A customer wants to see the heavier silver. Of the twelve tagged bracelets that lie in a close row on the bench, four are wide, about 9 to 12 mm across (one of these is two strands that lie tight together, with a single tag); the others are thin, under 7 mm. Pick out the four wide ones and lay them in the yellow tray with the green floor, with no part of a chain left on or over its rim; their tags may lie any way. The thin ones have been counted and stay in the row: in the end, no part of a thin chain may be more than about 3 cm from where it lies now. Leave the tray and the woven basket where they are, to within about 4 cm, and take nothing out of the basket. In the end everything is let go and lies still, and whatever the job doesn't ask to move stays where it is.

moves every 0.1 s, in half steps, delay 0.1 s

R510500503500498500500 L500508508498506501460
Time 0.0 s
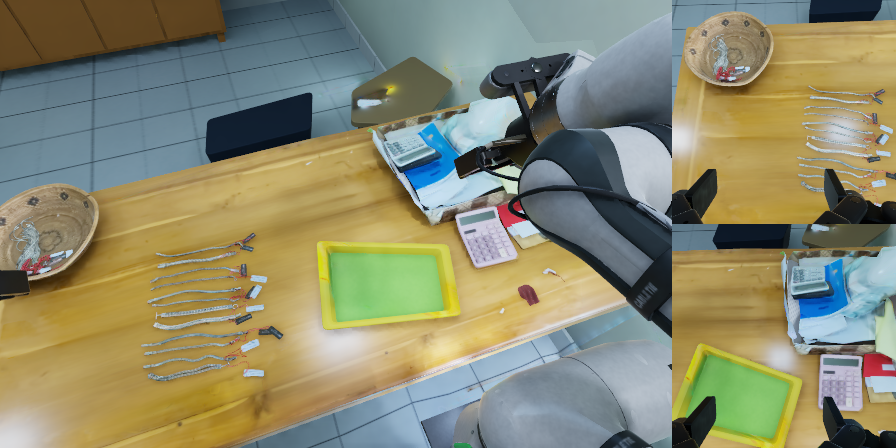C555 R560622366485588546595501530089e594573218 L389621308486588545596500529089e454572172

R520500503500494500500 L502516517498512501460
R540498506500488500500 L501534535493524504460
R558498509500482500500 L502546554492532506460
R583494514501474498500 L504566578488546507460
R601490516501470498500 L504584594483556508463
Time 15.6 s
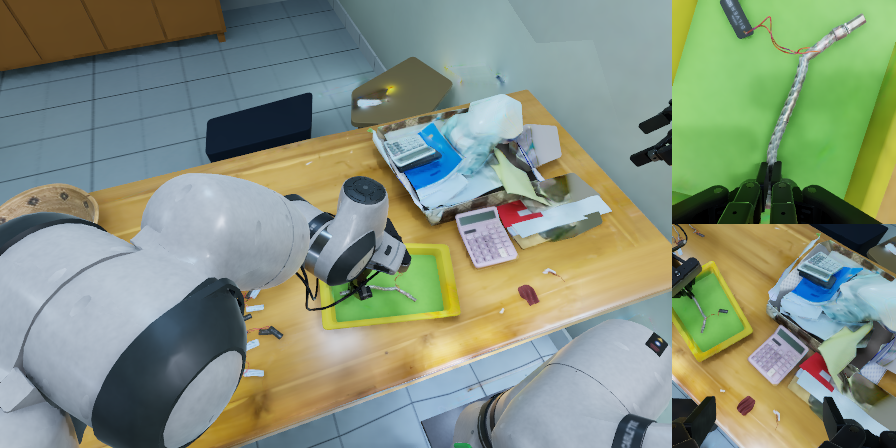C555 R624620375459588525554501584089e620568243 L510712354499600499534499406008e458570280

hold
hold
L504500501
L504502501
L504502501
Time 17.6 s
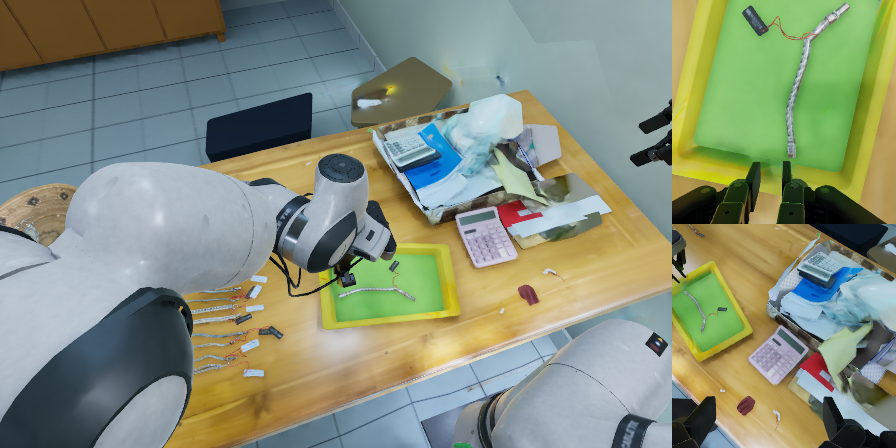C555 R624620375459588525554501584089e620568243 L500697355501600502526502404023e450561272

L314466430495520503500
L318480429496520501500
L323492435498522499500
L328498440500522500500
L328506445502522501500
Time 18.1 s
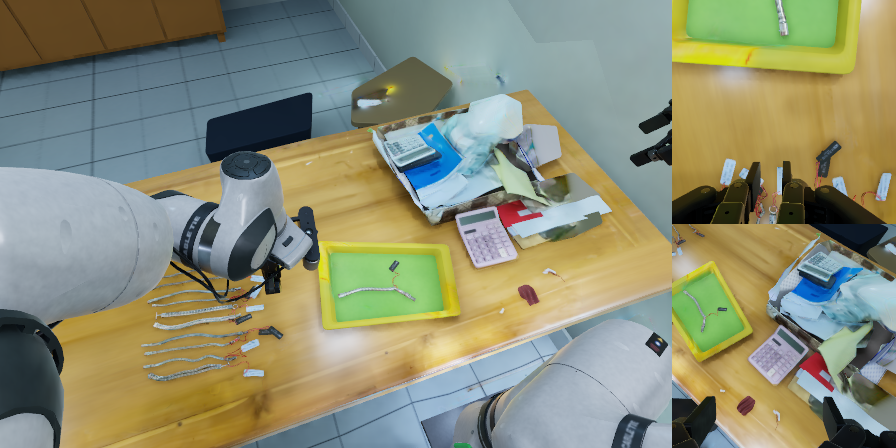C555 R624620375459588525554501584089e620568243 L465692348500600499514499401023e438552261

L332510448502522499500
L334512448502522499500
L335516451502522499500
L337518451502522501500
L342520455502522501500
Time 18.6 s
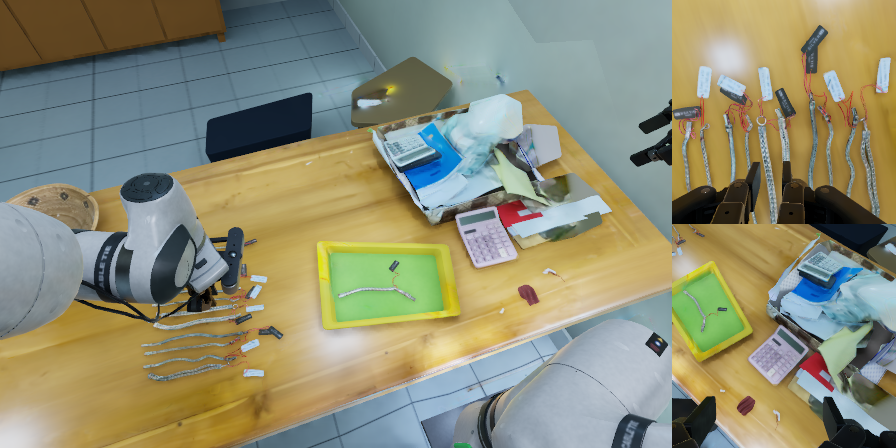C555 R624620375459588525554501584089e620568243 L432696340500600499501499400023e430549255

L360520459502518501500
L375518465502514501500
L402516472502508501500
L421516477
L446516484
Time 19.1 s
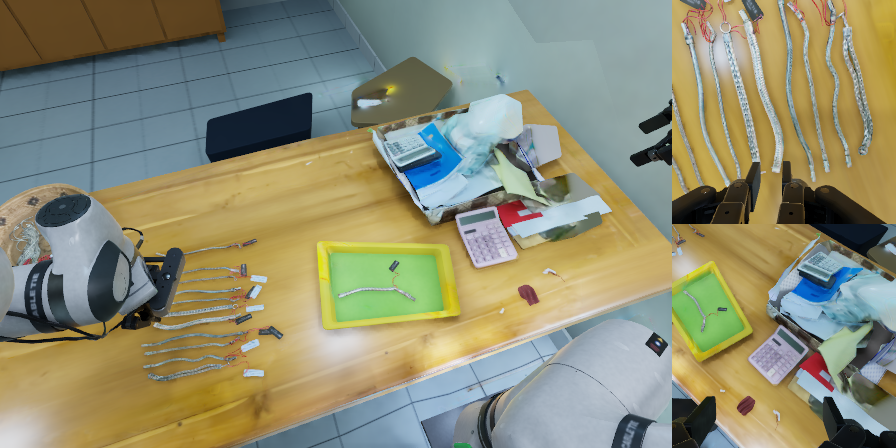C555 R624620375459588525554501584089e620568243 L406699334500600499493499400023e424549254

L463516490
L481514495
L490510497
L494508498
L496508499
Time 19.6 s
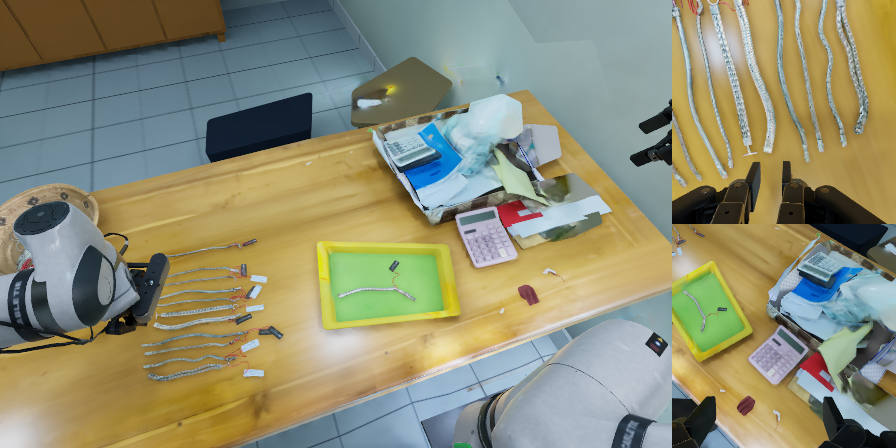C555 R624620375459588525554501584089e620568243 L400700332500600500493500400023e422549255

L496508499
L496508499
L496506499
L498504499
L500502500
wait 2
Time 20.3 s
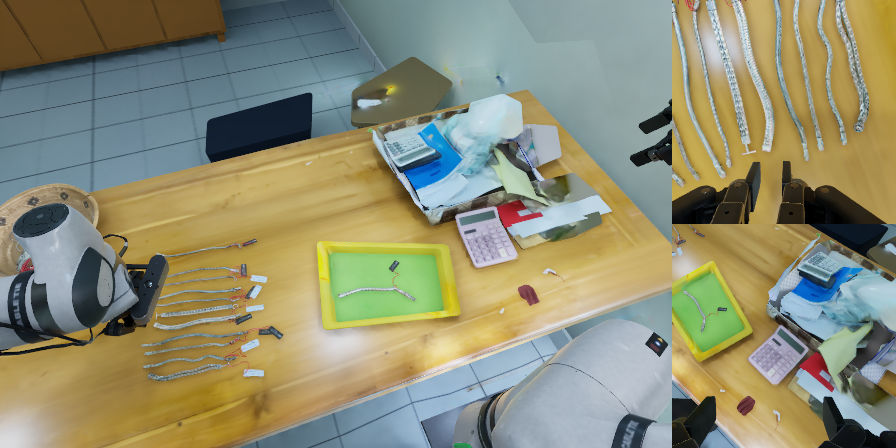C555 R624620375459588525554501584089e620568243 L400701332500600500492500400023e422549255

hold
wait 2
L512510501
L526520503
L542534505
L553546504500500500500
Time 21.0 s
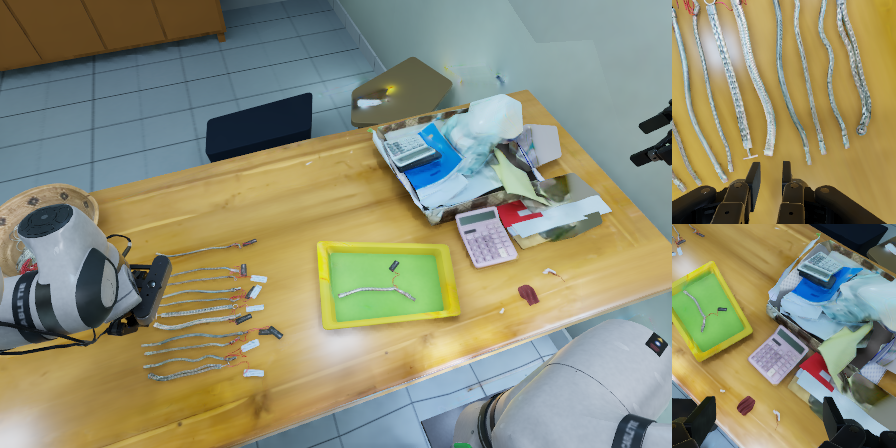C555 R624620375459588525554501584089e620568243 L401702333500600500491500400023e422550257

L545552503
L534556503
L520550501
L510544501
L507532504
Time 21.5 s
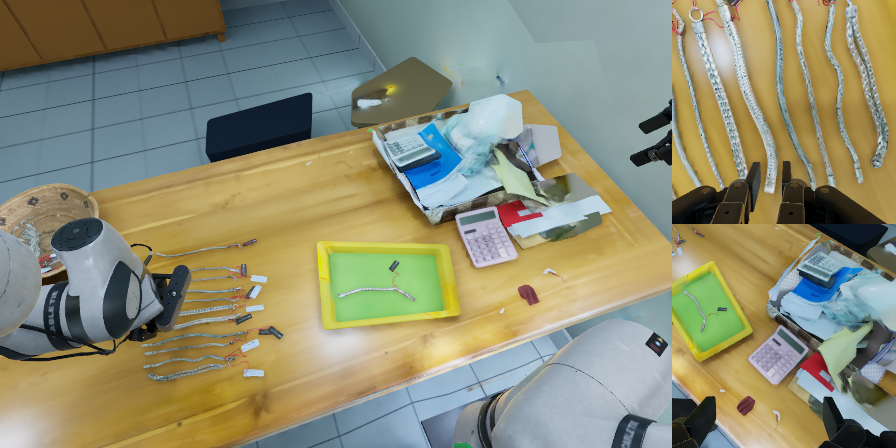C555 R624620375459588525554501584089e620568243 L407711333500600500489500401023e422553264

L507524506
L506516508
L506512510
L506508510
L506506510
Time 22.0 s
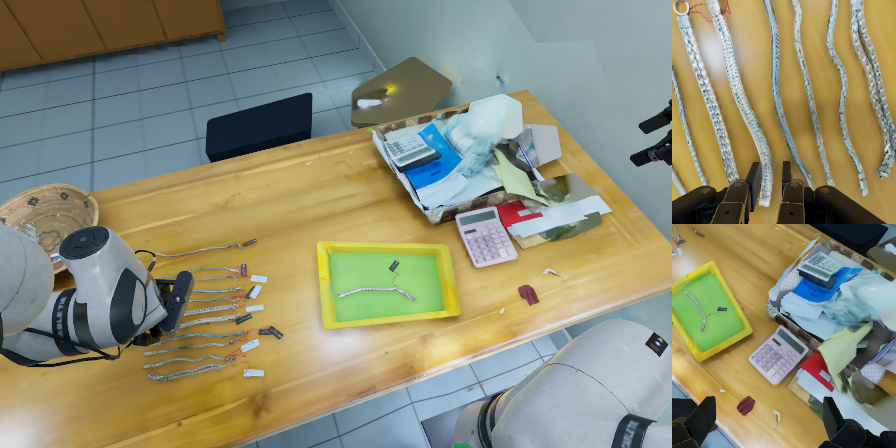C555 R624620375459588525554501584089e620568243 L407715332500600500489500401023e422555267

L504504507
L504504507
L504502507
L504502507
L504502507
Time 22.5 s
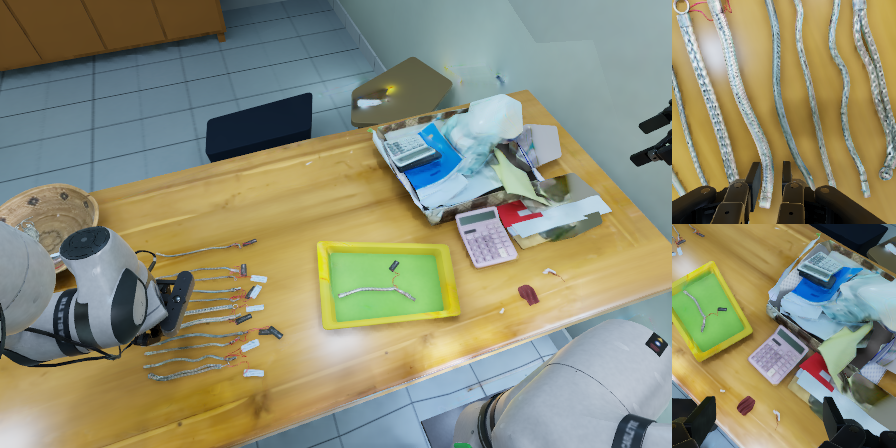C555 R624620375459588525554501584089e620568243 L407715332500600500490500401023e422555268

L505502505
L505502503
hold
hold
hold
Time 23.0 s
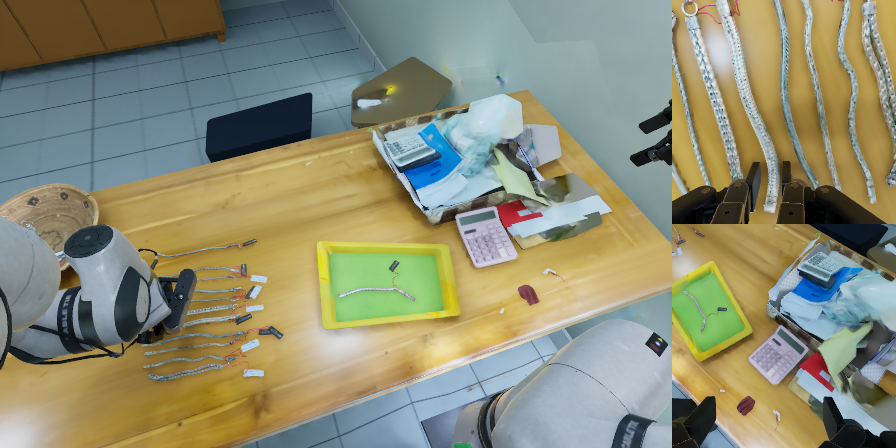C555 R624620375459588525554501584089e620568243 L408715333500600500491500400023e422555269

L497498497
L497498497
L497498497
hold
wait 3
L501498498500502500478
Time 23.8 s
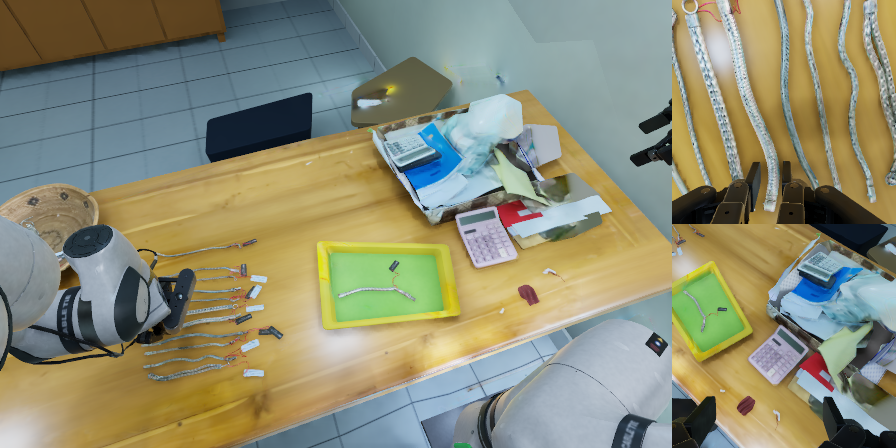C555 R624620375459588525554501584089e620568243 L408715333500600500491500400023e422555269

L501498498500502500478
L501498498500502500480
L499492496498502499490
L503482497498502499493
L505470497498502499493
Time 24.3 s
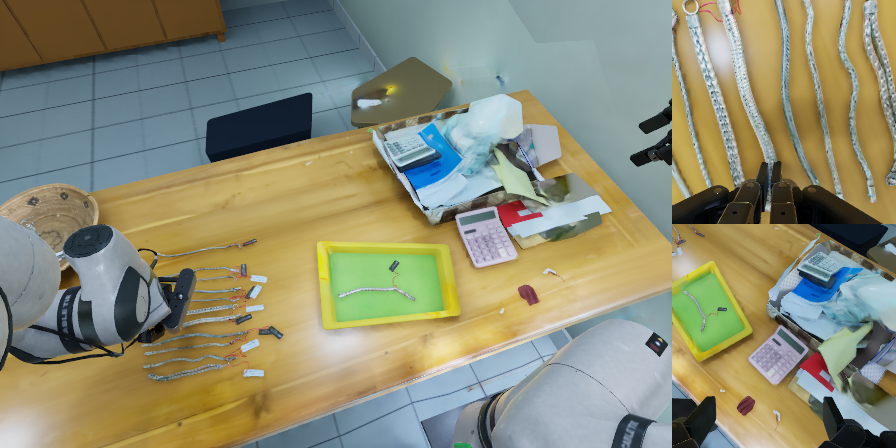C555 R624620375459588525554501584089e620568243 L408715333500600500491500400007e423555268

L515442498498502499493
L523416500
L541384500
L555362502
L572348502
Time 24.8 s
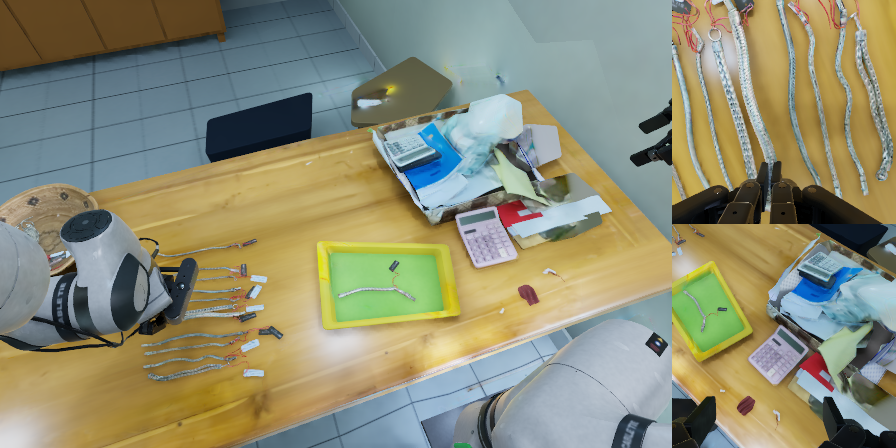C555 R624620375459588525554501584089e620568243 L412706335501600500491500400007e424551260

L582344501
L593350502
L597358503
L596370505
L595378508
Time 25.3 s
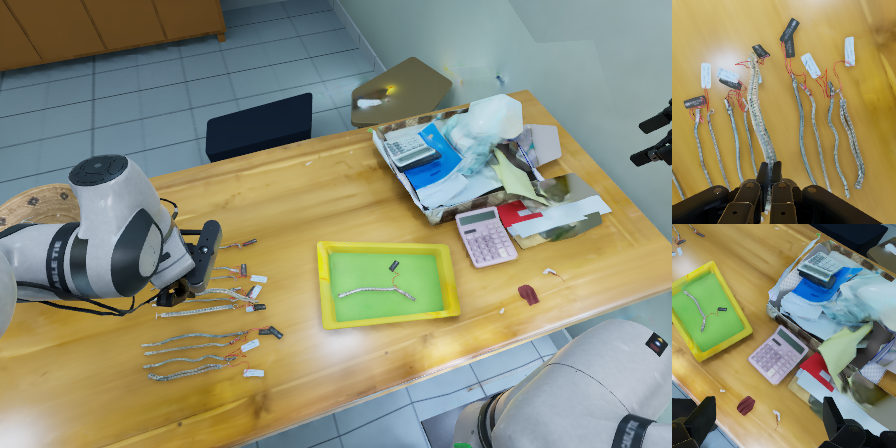C555 R624620375459588525554501584089e620568243 L431679338502600500490500400007e429545241

L583398507
L572414509
L550438505
L534456505
L514474502
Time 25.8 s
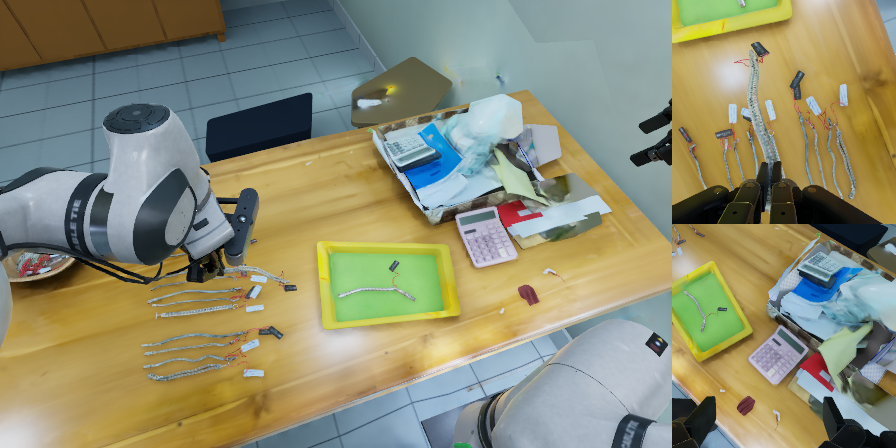C555 R624620375459588525554501584089e620568243 L448662340501600501489501401007e430544232

L502486499
L495492497
L493494496
L495494497
L495494497
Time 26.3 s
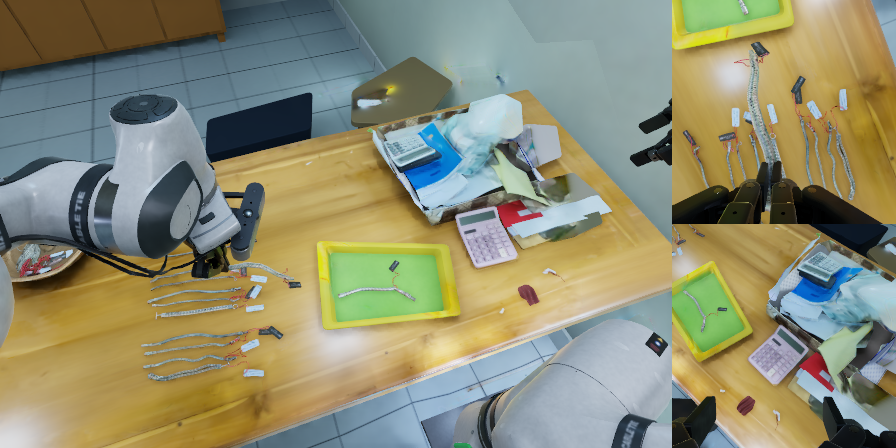C555 R624620375459588525554501584089e620568243 L449661341501600500490500401007e431544232

L494494498
L494496498
L492498500
L492498500
L492500500
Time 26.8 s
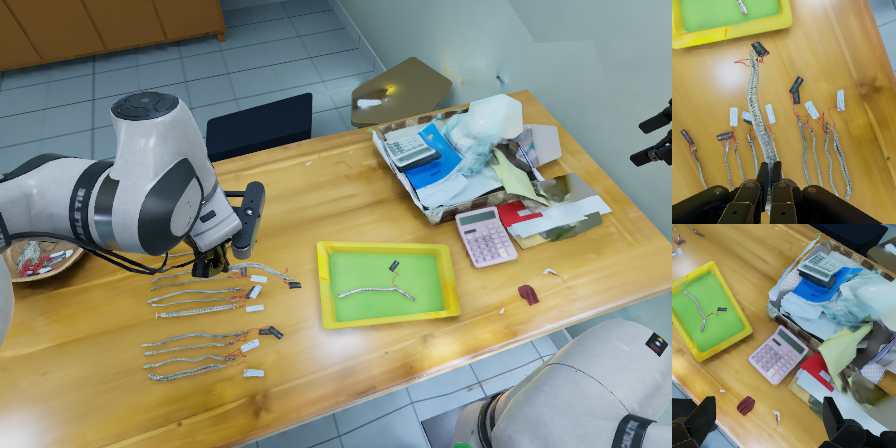C555 R624620375459588525554501584089e620568243 L449660340501600499491499400007e431544232

L494500500
hold
hold
hold
hold
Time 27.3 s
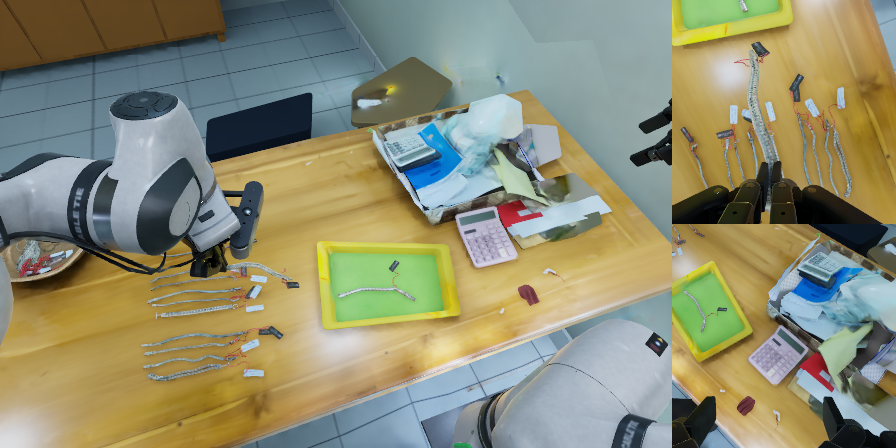C555 R624620375459588525554501584089e620568243 L449660340500600499491499400007e431544232

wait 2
L509500504
L518500511
L539502525
L558504540500502500493
L586510560500504500493
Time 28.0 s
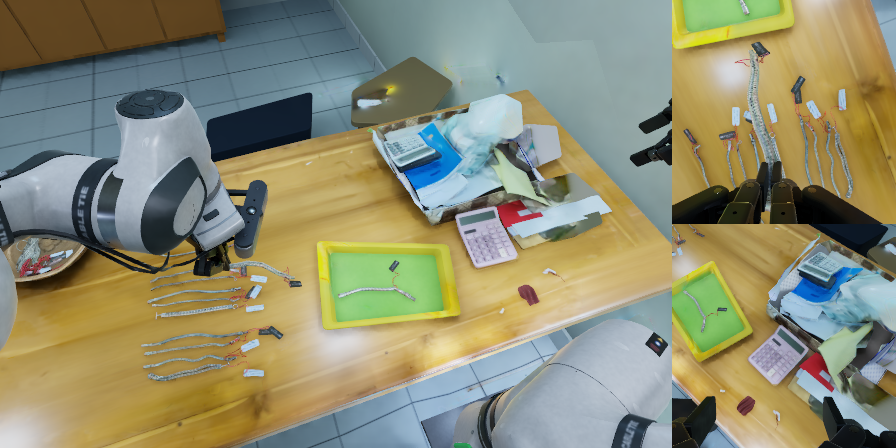C555 R624620375459588525554501584089e620568243 L451659341500600500490500400007e432545233

L606518575498506499493
L635526591498508499493
L655534603496508499493
L670540607496508499493
L679546605494508498493
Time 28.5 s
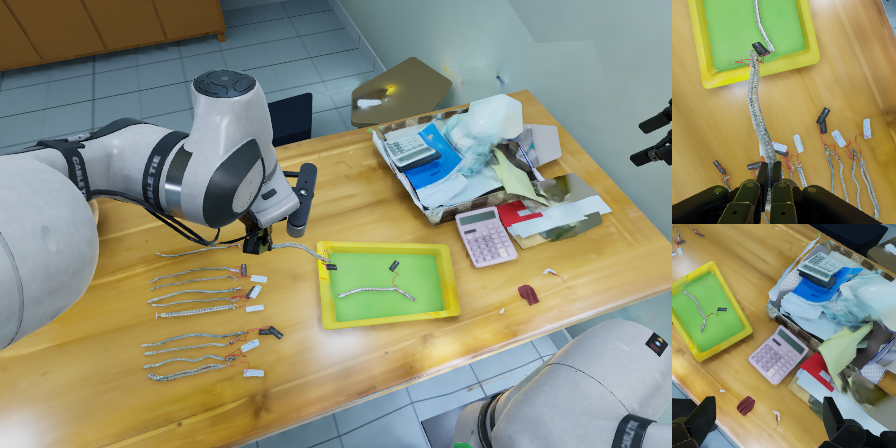C555 R624620375459588525554501584089e620568243 L471659353499600502486502401007e435547246

L684554596494506498493
L684560586494506498493
L677568565494506498493
L670576547494506498493
L647584530496506501493
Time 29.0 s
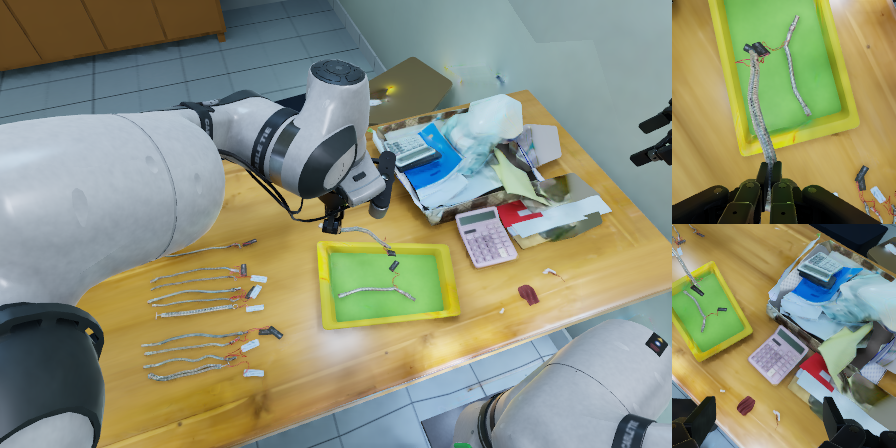C555 R624620375459588525554501584089e620568243 L503666365500600502480502402007e444556267

L629590521496506501493
L595594517
L568596516
L531600516
L506604518
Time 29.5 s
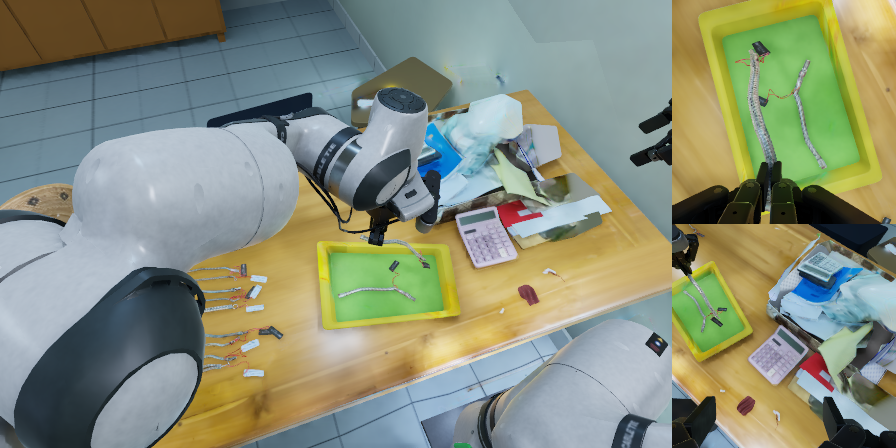C555 R624620375459588525554501584089e620568243 L522679366499600499477499403007e453567279

L483614518
L467624516
L458624512
L455620505
L462602502503504497493
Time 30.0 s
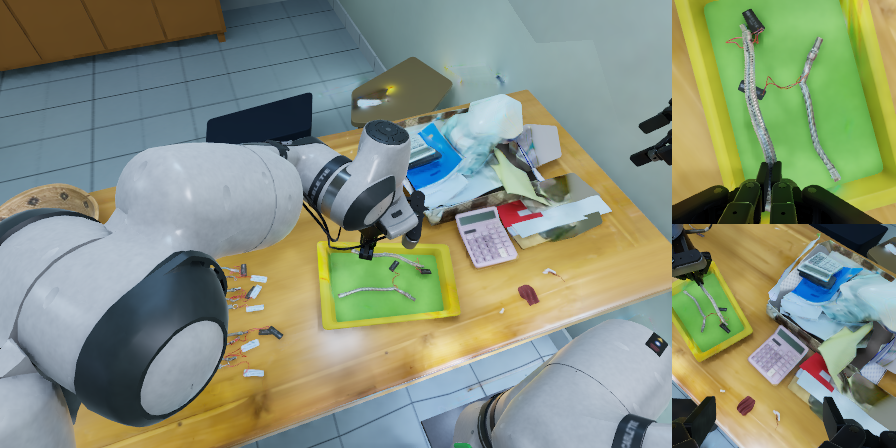C555 R624620375459588525554501584089e620568243 L517697368498600498479498402007e454573285

L469586500503504497493
L479566501503506497493
L485552500503506497493
L494536500503506497493
L498528499503504497493
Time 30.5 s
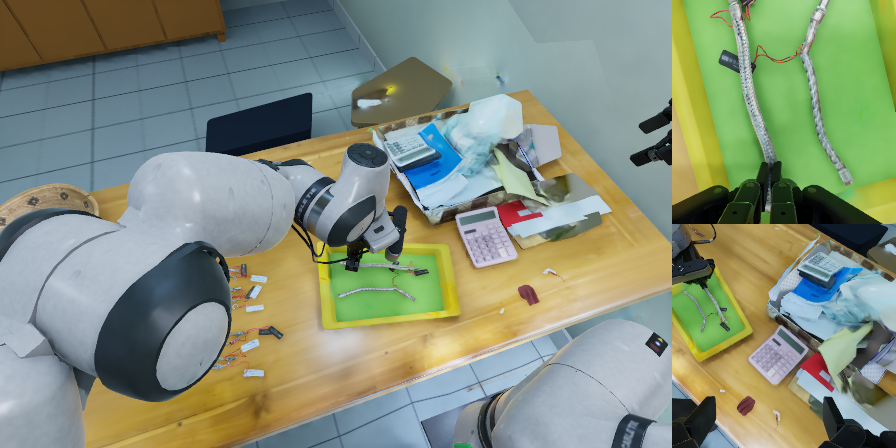C555 R624620375459588525554501584089e620568243 L511708368498600498479498402007e453577289

L500524500505504497493
L502522501505504497493
L500522500503504497493
L501522498503504497493
L501520498
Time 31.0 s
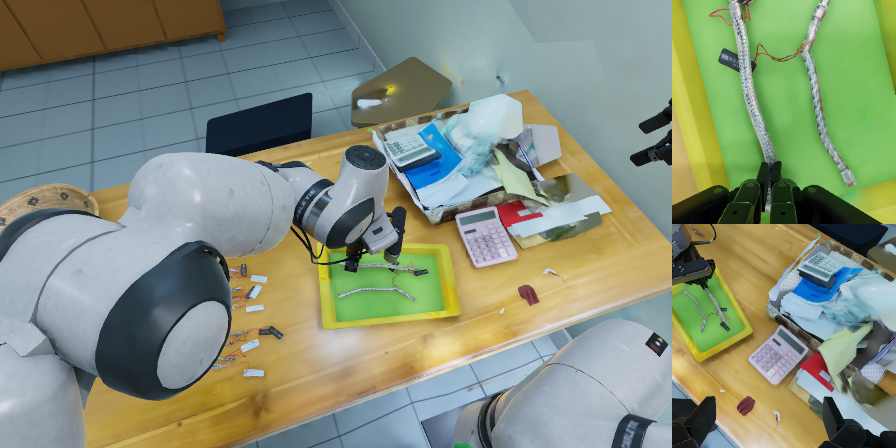C555 R624620375459588525554501584089e620568243 L511709369499600499478499402007e453577289

L501516498
L502508499
L504502501
L504498501
L504498501
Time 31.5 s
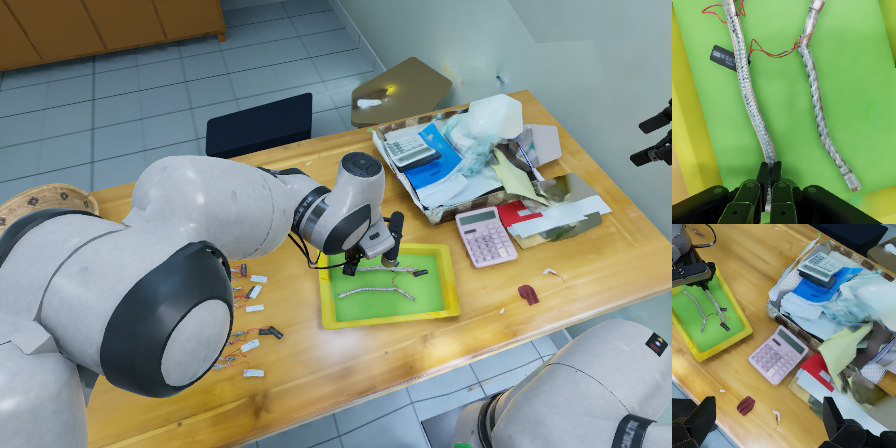C555 R624620375459588525554501584089e620568243 L511712368500600500477500403007e453578289

L502496501
hold
hold
hold
hold
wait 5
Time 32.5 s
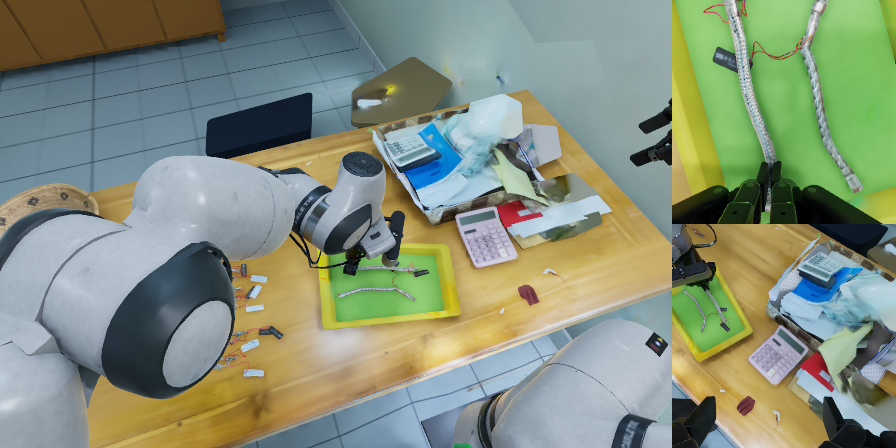C555 R624620375459588525554501584089e620568243 L511712369500600500477500403007e453578289

L501498498500500500515
L501496498500500500515
L497476497500498500515
L493458494500498500506
L472432482499494502500
